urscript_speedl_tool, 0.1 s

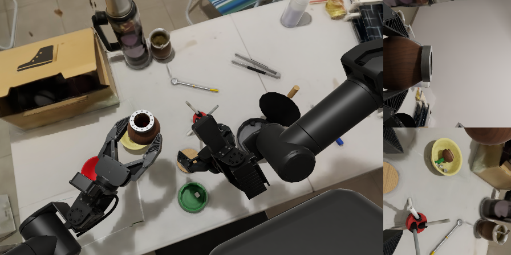R 11 714 203, -43 75 50, 76 0 65, 108. L -110 603 203, 53 -5 85, 85 0 -53, 80. Camera 862, 0 95 31, 100 0 0

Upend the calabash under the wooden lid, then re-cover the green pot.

speedl(in_tool([-0.078, -0.050, 0.083, -0.09, 0.01, 0.09]), a=5) # right
rq_move(0) # right
speedl(in_tool([0.000, 0.000, 0.000, 0.00, 0.00, 0.00]), a=5) # left
rq_move(164) # left
